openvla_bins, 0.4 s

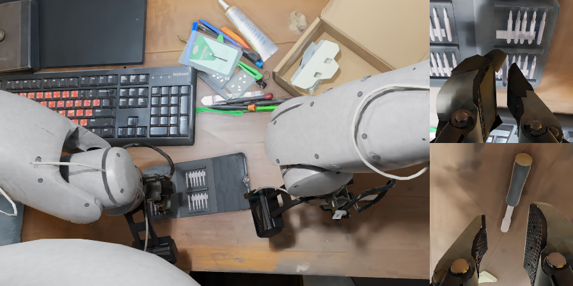R 195 87 773, 35 35 87, -21 -88 44, 27. L -100 90 848, 23 17 96, -96 20 19, 2. Camera 854, -23 -18 -96

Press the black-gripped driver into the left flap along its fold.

134 129 129 129 133 149 57 131 135 131 130 129 133 0
